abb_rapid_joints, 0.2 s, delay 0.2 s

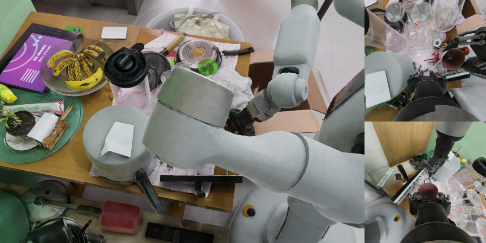R joints 10 61 -85 128 92 -32 59, 350 50 136, 51 37 -77, 82 -48 31, 80. L joints 126 67 -57 -111 -96 32 1, 425 126 129, 17 -7 -98, -96 -25 -15, 24. Camera 178 520 1040, 27 -44 -85, -86 -52 0
T_ROB_R: MoveAbsJ [9.7,61.3,-85.3,128.1,91.7,-32.5,59.5], vmax, fine, tool0;
T_ROB_R: g_MoveTo 79.6;
T_ROB_L: MoveAbsJ [126.1,66.9,-57.2,-110.9,-96.1,31.7,0.9], vmax, fine, tool0;
T_ROB_L: g_MoveTo 24.3;

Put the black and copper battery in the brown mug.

T_ROB_R: g_MoveTo 62.4;
T_ROB_L: MoveAbsJ [128.7,73.3,-51.1,-107.3,-89.2,24.7,1.6], vmax, fine, tool0;
T_ROB_L: g_MoveTo 25.0;
